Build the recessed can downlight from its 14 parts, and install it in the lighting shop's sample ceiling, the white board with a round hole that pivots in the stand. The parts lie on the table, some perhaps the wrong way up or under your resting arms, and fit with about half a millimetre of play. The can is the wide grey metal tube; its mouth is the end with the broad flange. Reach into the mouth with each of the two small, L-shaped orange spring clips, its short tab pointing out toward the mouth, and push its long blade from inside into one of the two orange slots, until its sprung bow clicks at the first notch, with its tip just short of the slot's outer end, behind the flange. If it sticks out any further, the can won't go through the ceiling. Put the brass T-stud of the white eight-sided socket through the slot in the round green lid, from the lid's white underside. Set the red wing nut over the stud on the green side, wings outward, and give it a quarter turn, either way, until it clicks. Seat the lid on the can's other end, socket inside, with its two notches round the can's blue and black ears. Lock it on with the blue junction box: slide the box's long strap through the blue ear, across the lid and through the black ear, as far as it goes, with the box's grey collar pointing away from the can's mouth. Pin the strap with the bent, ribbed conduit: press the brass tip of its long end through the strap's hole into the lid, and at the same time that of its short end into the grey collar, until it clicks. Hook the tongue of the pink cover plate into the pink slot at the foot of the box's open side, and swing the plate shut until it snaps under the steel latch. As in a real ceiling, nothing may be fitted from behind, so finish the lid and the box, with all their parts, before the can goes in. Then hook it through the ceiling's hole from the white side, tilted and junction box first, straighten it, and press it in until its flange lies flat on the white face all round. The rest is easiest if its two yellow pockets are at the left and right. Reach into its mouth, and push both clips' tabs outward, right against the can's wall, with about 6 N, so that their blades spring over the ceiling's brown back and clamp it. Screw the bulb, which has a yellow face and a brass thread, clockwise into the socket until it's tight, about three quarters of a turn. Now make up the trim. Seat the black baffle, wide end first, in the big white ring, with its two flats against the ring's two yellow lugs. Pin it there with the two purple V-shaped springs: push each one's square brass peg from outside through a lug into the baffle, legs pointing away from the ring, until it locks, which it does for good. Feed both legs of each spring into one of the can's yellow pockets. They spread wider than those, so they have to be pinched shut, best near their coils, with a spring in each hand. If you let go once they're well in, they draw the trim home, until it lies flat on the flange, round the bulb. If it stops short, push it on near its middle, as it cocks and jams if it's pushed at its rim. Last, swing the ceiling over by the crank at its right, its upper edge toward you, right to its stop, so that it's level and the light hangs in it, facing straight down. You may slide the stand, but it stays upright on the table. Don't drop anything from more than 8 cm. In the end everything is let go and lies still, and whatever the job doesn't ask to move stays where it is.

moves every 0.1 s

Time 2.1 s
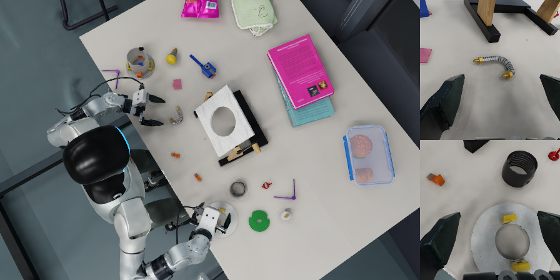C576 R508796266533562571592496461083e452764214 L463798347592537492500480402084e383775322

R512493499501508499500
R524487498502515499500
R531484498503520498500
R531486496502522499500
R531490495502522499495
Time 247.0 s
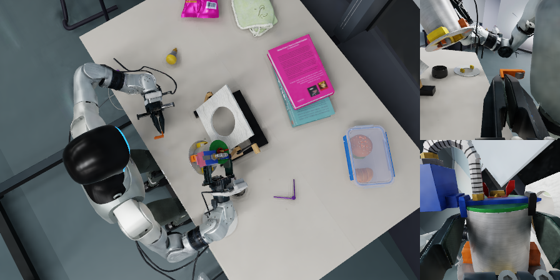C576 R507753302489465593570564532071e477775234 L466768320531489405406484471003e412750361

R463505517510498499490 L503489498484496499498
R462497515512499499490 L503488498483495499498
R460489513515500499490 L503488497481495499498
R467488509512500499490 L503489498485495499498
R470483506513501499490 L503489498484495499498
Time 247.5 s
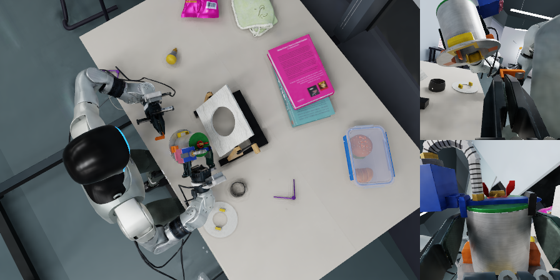C576 R492751308490447584571556543071e463783240 L467766319538467414408476469003e411756359

R470478503515503500490 L503488497482493499498
R469471499519505500490 L504488497478491499498
R472468496519506499490 L504487498478491499498e491522488
R481478498512503499490 L504487498478490499498e489523486
R487489500506500500490 L504485499480490498498
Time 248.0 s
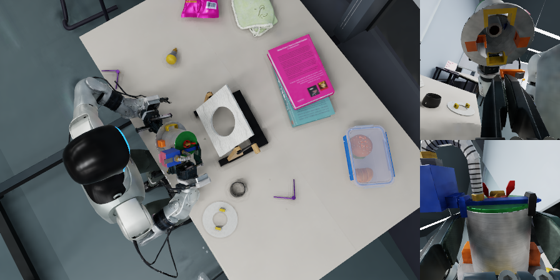C576 R484740307496429571575545549071e452785245 L468764317549444433413464467003e408765354

R492498503 L504484498481489497498
R493499502 L503486499480488497498
R493498502 L503486498481488498498
R493498502 L504486498482489498498
R494499502 L506483496487492498498e495515484
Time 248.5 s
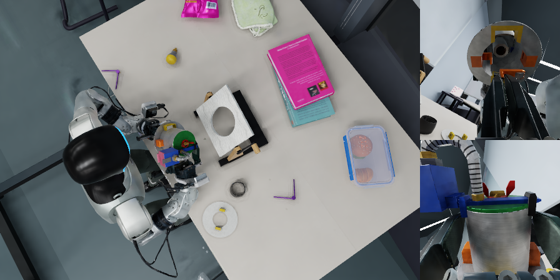C576 R483740307496429570574545550071e451785246 L470759316558429460419455463003e406772348

R497500501 L507482493493496498498e498511488
L507481493497499498498
L504485495
L502487495
L501487495
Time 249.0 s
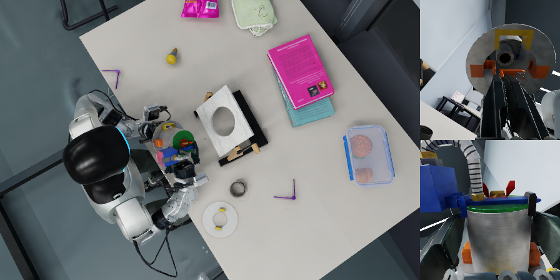C576 R482740307496429570574545550071e451785246 L474756314559428464420454462003e406775346

L501486495
L501487495
L501488495
L501488494
L500489495
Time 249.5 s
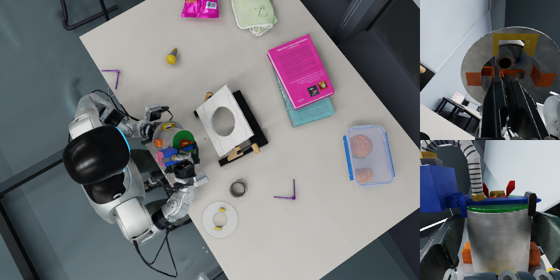C576 R482740307496429570574545550071e451785246 L476752313559428464420454461003e408775346

L498492496
L497494498
L497494498
L497494498
L497494498
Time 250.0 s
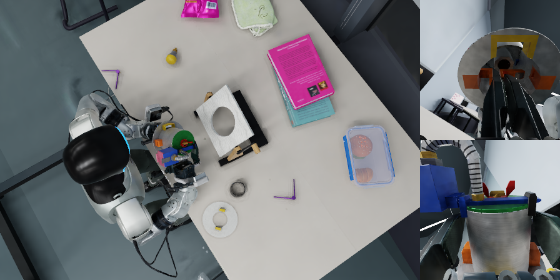C576 R482740307496429570574545550071e451785246 L476751313558427464419454462003e408775346

L497496498
L498498499
hold
hold
hold
L498500500499500500498
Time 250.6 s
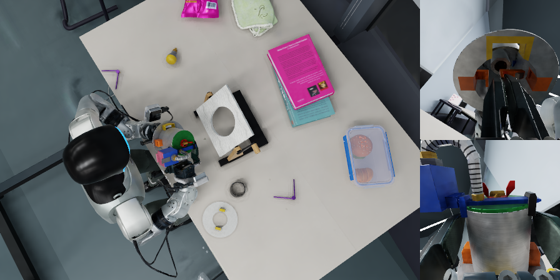C576 R482740307496429570574545550071e451785246 L475750312557426464419455463003e408775346

L496500500498500499498
L497500500
hold
hold
hold
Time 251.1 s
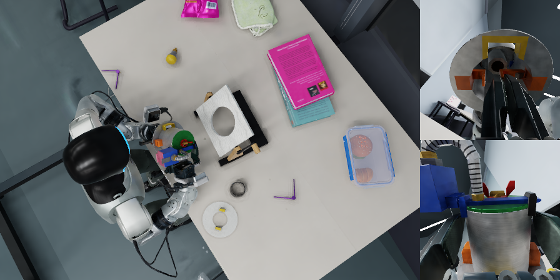C576 R482740307496429570574545550071e451785246 L474750312556425466418455464003e408775345

hold
L500501500
hold
L498499499
L496498498
L493496496
L492494496
L492494496
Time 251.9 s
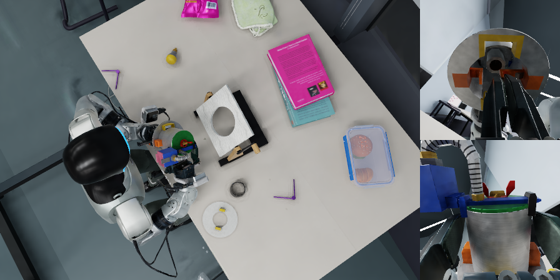C576 R482740307495428570574544551071e451785246 L473750312558426467420453463003e406775345

L491493495
L493494495
R502501501 L494494496501502497498
R502501501 L494495496501502497498
R502501501 L494495496501502497498
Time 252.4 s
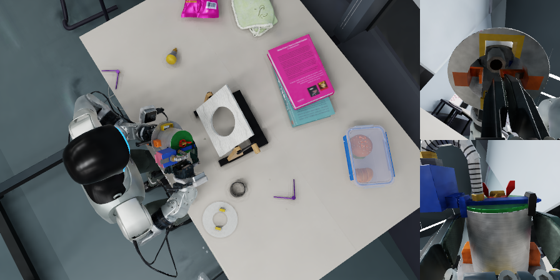C576 R481740307494428569574544552071e451785246 L472750312560427467421452463003e405775345

R502501501 L495495496501502497498
R502501501 L494495496501502497498
R501501501 L495495496501502497498
R502501501 L495495496500502497498
R502502501 L496496497500502497498
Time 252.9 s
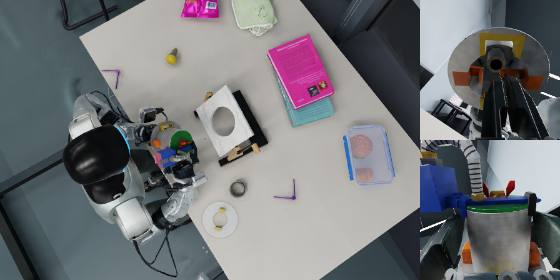C576 R481739307494428569573543552071e451785246 L472749311559427467420452463003e405774346

R503503501 L496497497500502497498
R503503501 L496497497
R503503501 L497497497
R503503502 L497497498
R503503502 L497498498
R503503502 L497498498
R503503501 L497498498
R503503501 L497498498
R503503501 L497498498
R504503502 L497498498
R504503502498502501490 L497498498
R504504502498502501490 L497498498
R504503501498502501490 L498498498
R504503501 L500500499
R504503501 L503501500
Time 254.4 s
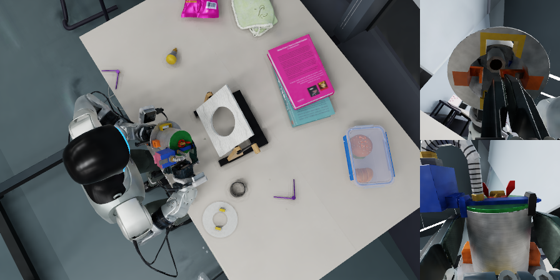C576 R481739307493427568573543553071e451785246 L471749311558426467420453463003e405775345

R504504502498502501490 L505503501
R503504502 L506504502
R503503501 L507505503
R502502501 L509506504
L507505504
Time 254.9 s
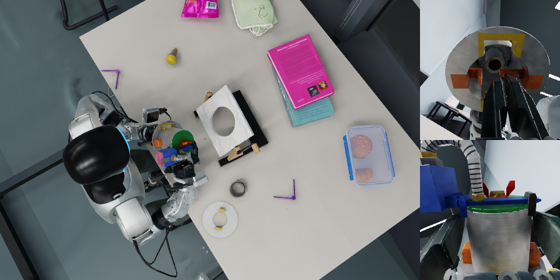C576 R482740307496429570574545550071e451785246 L473750311555424465417456465003e407775345

L506504504
R497499499 L505504504500499503498
R498498499 L505504504500499503498
R498498499 L505503504500498503498
R498498500 L505503503500498503498
